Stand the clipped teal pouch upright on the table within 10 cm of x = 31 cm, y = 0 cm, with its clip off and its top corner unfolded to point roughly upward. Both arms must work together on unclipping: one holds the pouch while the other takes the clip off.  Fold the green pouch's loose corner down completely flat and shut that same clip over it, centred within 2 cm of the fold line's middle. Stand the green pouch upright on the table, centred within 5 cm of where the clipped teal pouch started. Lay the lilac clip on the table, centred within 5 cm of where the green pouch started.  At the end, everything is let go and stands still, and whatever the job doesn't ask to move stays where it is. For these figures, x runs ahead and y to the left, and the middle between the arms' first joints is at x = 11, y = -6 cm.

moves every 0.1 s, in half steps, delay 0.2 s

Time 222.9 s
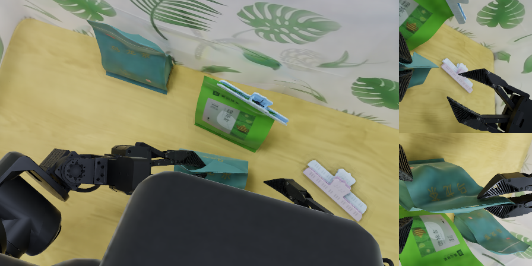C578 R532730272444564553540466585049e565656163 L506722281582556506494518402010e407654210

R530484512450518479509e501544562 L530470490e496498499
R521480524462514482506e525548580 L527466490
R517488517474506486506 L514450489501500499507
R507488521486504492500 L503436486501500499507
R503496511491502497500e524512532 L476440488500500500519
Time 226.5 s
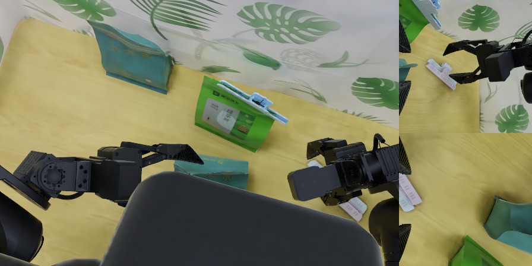C578 R560744283483598506470489595061e576667195 L504702277582556506494518402036e402646204

R549514498497468492500e516496532
R547512492496470493500e514496531
R545508491494474494500e514496531
R539506491494476494500e514496528
R535504493496478496500e513496524
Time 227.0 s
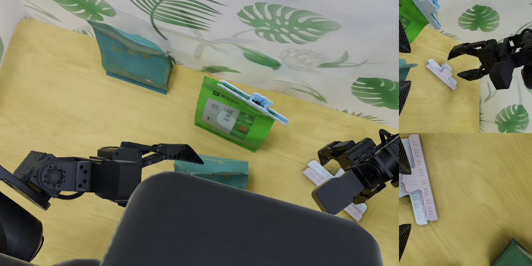C578 R570748281489599498441495581061e580666204 L504702277582556506494518402036e402646204

R531504491497482497500e509496520
R527502493497486497500e507496515
R520502494497490497500e506498511
R514500497e503498508
R508500497e501500504
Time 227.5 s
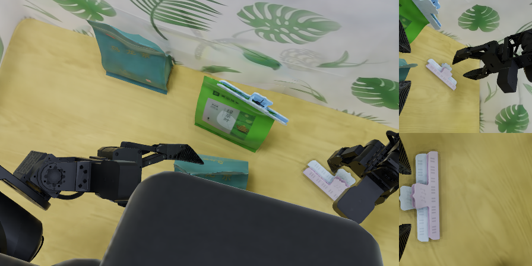C578 R577749279492599493427499569061e582665209 L504702277582556506494518402036e402646204

R504502499
R504502499
R503502497
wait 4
R501522501
R501544501
R499554501499500501495
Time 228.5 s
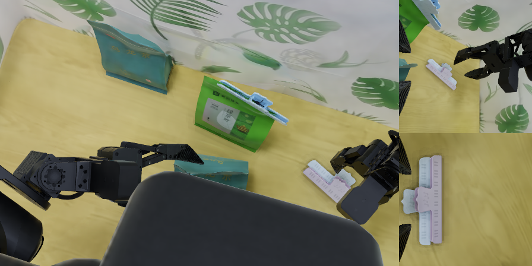C578 R578749279493599493427500569061e583665210 L504702277582556506494518402036e402646204

R496554501499500501495
R494544500500500500493
R493536499500500500495
R494520500500498500460
R496506501500498500460
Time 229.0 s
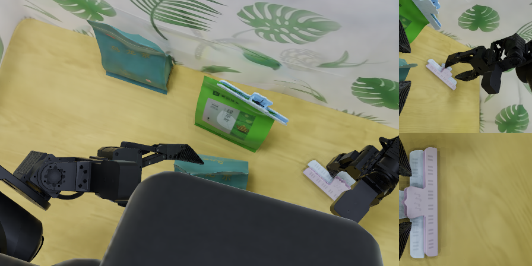C578 R579762279493599492428500569056e583665213 L504702277582556506494518402036e402646204

R496498504501500501460
R496500501500500500460
R496500501500500500460
R497500503500500500460
hold
